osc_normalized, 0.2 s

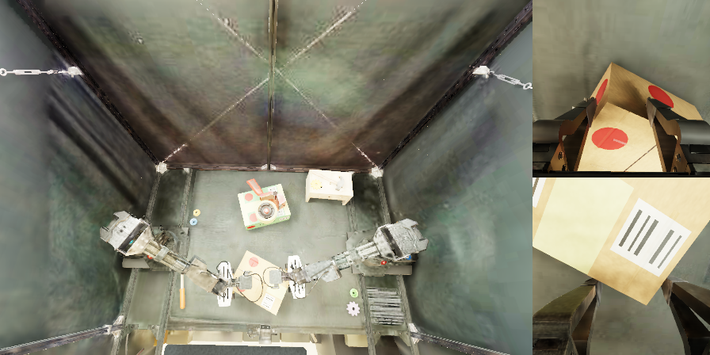R -122 -93 78, -4 22 -97, 99 11 -1, 55. L -148 146 78, 2 -22 -98, 100 9 0, 53. Camera -175 8 1137, 44 0 -90, 2 -100 1

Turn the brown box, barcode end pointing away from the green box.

[-0.087, -0.019, -0.002, 0.000, -0.003, -0.218, -1.00, 0.117, -0.031, -0.002, 0.002, 0.000, -0.224, -0.93]
